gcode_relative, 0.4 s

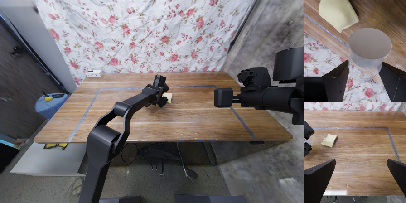R 351 -261 279, 76 -3 -65, -2 -100 2, 86. L 581 19 92, 77 -2 -64, -39 79 -48, 41. Camera 83 40 541, 69 0 -72, -2 -100 -1

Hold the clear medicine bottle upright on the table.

T2 G91 G1 X2.4 Y4.5 Z-3.6 A-13.7 B2.4 C7.5 S21.9
